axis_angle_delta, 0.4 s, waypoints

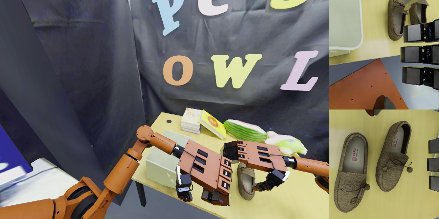R 382 -392 165, -9 -21 -97, -96 -22 14, 98, tips -130 -35 144, -204 -148 123, -182 -179 120, -155 -205 107. L 281 -115 242, 13 26 -96, 35 -92 -20, 44, tips -134 60 129, -138 111 127, -113 136 127, -89 161 115. Base. Head 0 30. Camera 79 2 729, 86 0 -51, 0 -100 0

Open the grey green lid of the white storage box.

right position: -0.1 0.0 0.0; rotation: 0.31 0.07 0.95 0.2; gripper: 9.7; thumb: 0.0 0.0 0.0; index: 0.1 0.0 0.0; middle: 0.1 0.1 0.0; ring: 0.1 0.1 0.0
left position: 0.1 0.0 0.0; rotation: -0.66 -0.72 0.21 0.2; gripper: 4.2; thumb: 0.0 0.0 0.0; index: 0.1 -0.1 0.0; middle: 0.0 0.0 0.0; ring: 0.1 -0.1 0.0
base: 2.0 0.2 0.8
